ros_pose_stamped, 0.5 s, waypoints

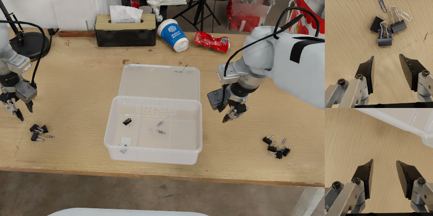R 641 -176 115, 20 13 -97, 92 32 23, 34. L 660 409 65, 0 0 -100, -90 44 0, 34. Camera 8 -15 865, 66 1 -75, 4 -100 1
right_pose: {position: {x: 0.6413, y: -0.1758, z: 0.1153}, orientation: {x: 0.572, y: 0.812, z: 0.113, w: 0.044}}
right_gripper: {position: 0.0340}
left_pose: {position: {x: 0.6602, y: 0.4093, z: 0.0652}, orientation: {x: -0.529, y: 0.849, z: -0.002, w: 0.000}}
left_gripper: {position: 0.0341}

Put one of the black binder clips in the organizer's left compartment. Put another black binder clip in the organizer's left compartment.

right_pose: {position: {x: 0.6477, y: -0.3064, z: 0.0741}, orientation: {x: 0.391, y: 0.920, z: 0.009, w: 0.040}}
right_gripper: {position: 0.0353}
left_pose: {position: {x: 0.6605, y: 0.4077, z: 0.0650}, orientation: {x: -0.529, y: 0.849, z: -0.004, w: -0.001}}
